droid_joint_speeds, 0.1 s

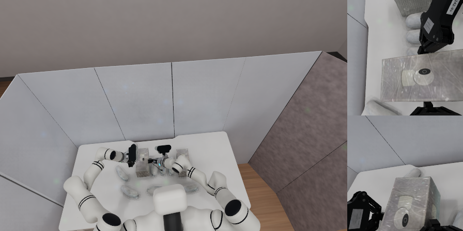R joints 56 124 -116 -56 32 37 44, 458 129 126, 47 55 -69, 29 -84 -46, 0. L joints -46 -76 125 66 -81 -57 71, 457 232 134, 30 -24 -92, -95 3 -31, 0. Camera -115 -5 1291, 63 -4 -78, -9 -100 -2

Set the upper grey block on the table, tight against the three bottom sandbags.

[0.18, -0.14, -0.71, 0.35, 0.26, -0.50, 0.51, 1.00, -0.02, -0.17, 0.00, -0.32, -0.02, 0.03, 0.32, 1.00]
